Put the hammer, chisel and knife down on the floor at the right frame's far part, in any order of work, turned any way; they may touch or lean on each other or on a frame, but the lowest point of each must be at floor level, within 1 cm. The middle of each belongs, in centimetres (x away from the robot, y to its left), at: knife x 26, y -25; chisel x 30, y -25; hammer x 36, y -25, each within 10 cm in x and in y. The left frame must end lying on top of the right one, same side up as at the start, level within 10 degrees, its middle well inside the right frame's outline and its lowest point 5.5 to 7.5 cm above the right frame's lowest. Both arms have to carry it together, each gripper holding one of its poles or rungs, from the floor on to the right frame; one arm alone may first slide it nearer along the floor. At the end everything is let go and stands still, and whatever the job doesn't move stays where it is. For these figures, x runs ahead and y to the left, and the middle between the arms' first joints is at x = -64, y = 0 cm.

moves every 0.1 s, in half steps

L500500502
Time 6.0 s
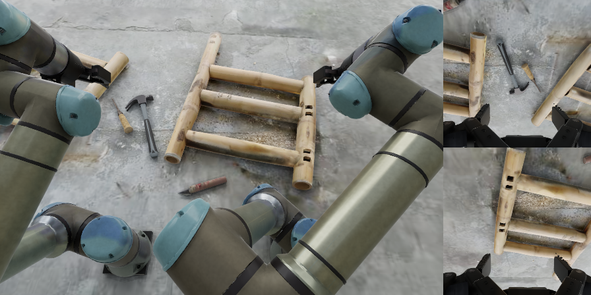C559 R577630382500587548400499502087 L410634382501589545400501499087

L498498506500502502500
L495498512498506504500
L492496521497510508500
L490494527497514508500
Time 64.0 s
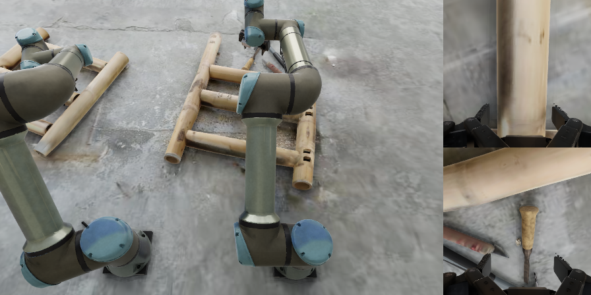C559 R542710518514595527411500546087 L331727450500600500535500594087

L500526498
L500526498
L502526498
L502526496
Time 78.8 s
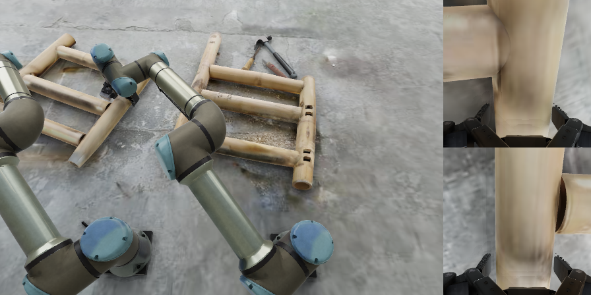C559 R393731451494598517407488535087 L258731460501595530410488541087

R496520500 L498520502
R496518498 L498516500
R496514498 L500514500
R498504500 L500504500
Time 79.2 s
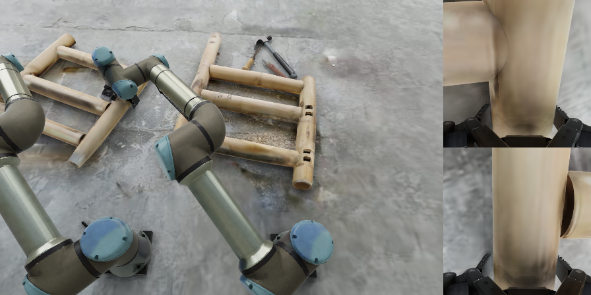C559 R392734451494598517407489535087 L258733460501595530410488541087

L500504500
hold
hold
R498498500500500502460 L502500500498500500460
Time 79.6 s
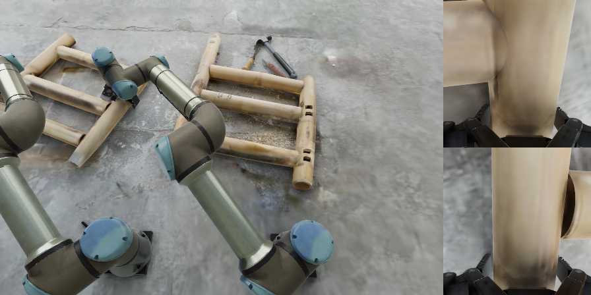C559 R392734451494598517407488535087 L258734460501595530410488541086

R500498500500500502460 L502500500498500500460
R500496500500500500460 L500500500500500500460
R502494502502500500460 L504504502500500498460
R502498502502500500460 L502500502502500500460
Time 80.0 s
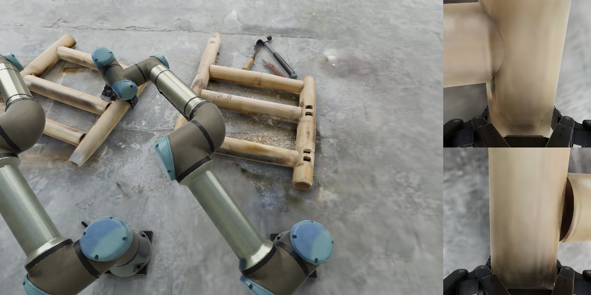C559 R392734451494598517407488535071 L258733460501596529410488541076

R500500502502500500460 L502500502502500500460
R500496502500500500460
hold
hold
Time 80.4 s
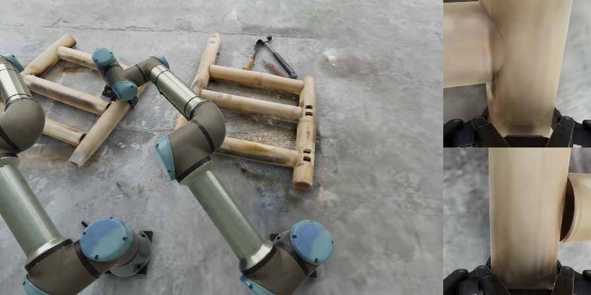C559 R392734451494598517407488535071 L258733460501595530410488541076

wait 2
R500492500 L500494500
R500488500 L500490500
R500480502 L500482500
R498476502 L498476502
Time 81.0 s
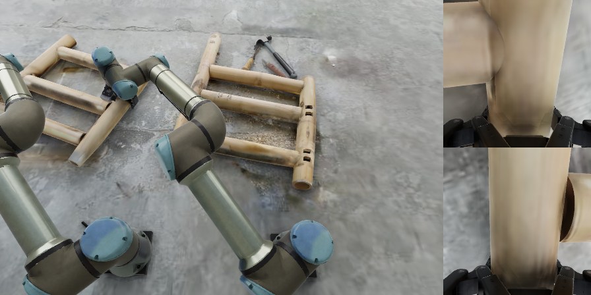C559 R392734451494598517407488535071 L258733459501596529409489541075

R500468504 L500466504
R502464504 L502460506
R506464506 L506460506
R508468505 L508464505
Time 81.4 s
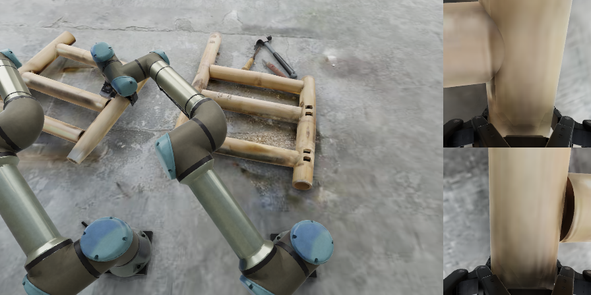C559 R393729451494598517407488535071 L259729460501596529409489541075

R504480504 L504476504
R500486502 L500482504
R498492502 L498490502
R498492502 L498490502
R498492502 L498488502
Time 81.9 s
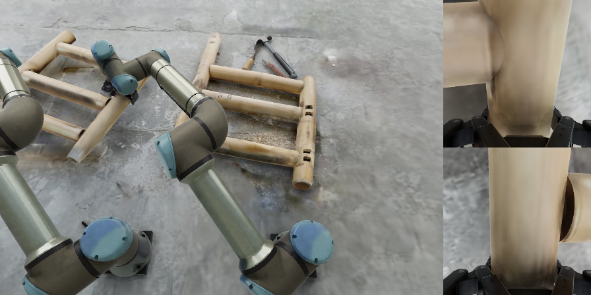C559 R394727451494598517407488535071 L260727460501596529409489541075

R498492502 L498490502
R498494502 L498492502
hold
hold
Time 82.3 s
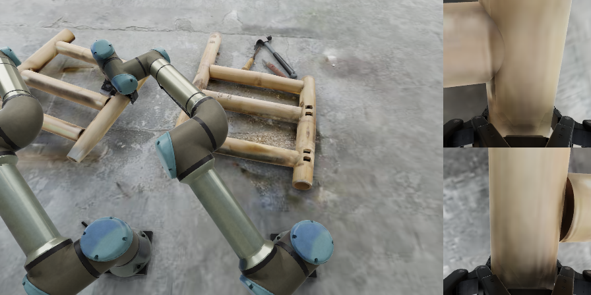C559 R394727451494598517407488535071 L260726460501595530410488541075

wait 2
R510496501 L510494501
R522490502 L522490502
R532488503 L530488504
R532488503 L530488504
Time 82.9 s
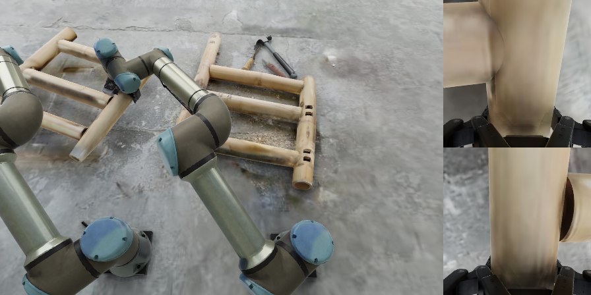C559 R398725452493598517407488535071 L263724461501595530410488541075

R530488504 L530490502
R528488502 L528490500
R528490502 L528490502
R530488502 L528490502
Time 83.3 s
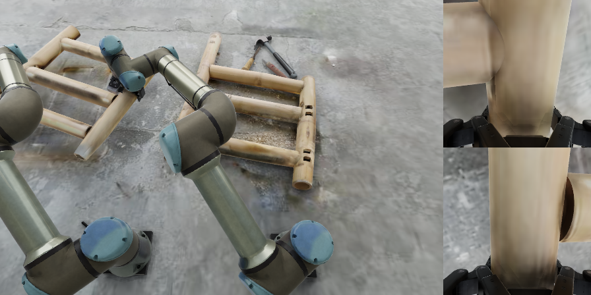C559 R403723452493598517407488535071 L269722461501595530410488541075

R532488503 L530490502
R530488504 L530490502
R530488504 L530490502
R530488504 L530490502
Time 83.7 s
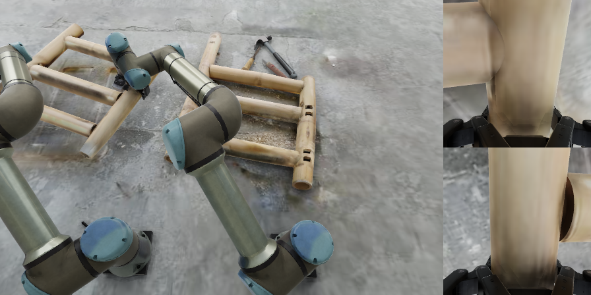C559 R408720453493598517407488535071 L274720462501595530410488541075

R526490502 L524490502
R526492502 L524492502
R528490502 L526492502
R532490503 L530490500
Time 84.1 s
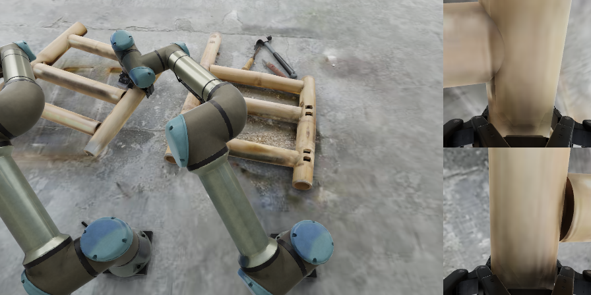C559 R413718453493598517407487535071 L279718462501595530410488541075

R532488503 L530488500
R530488504 L530490500
R532488503 L530490502
R526492502 L524492502
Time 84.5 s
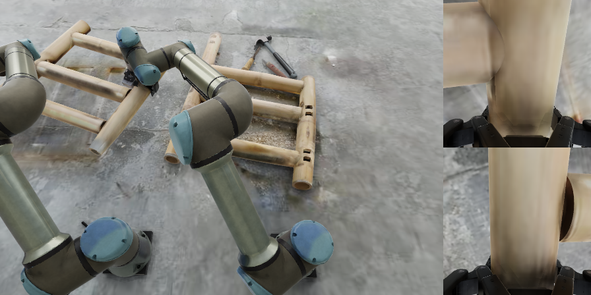C559 R419716454493598517407487535071 L284715463501595530410488541075

R526492502 L526492502
R526492502 L526492500
R532490501 L530490502
R532490501 L530490502
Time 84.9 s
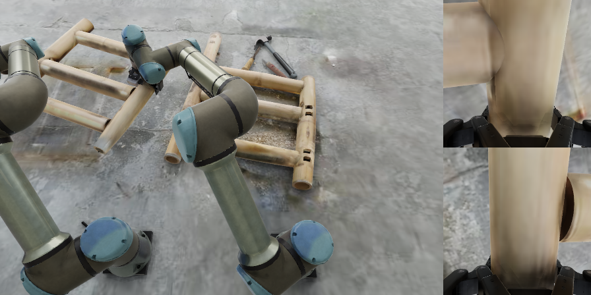C559 R423714454493598517407487535071 L289713463501595530410488541075

R532490501 L530490502
R530490504 L530490500
R526492502 L524492500
R526494502 L526494500
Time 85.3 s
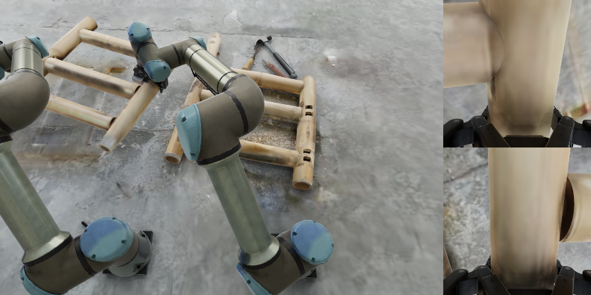C559 R428712455493598517407487535071 L294711464501595530410488541075

R530494502 L528494502
R532494503 L532494501
R532494503 L532494503
R532494501 L532496501
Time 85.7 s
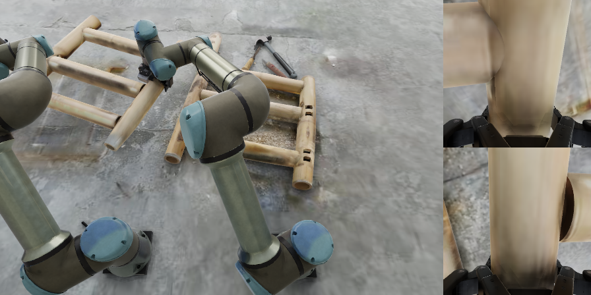C559 R434710456493598517407487535071 L300710464501595530410488541075

R534494501 L532494503
R528496500 L526496500
R526498502 L526498502
R528500502 L528500500
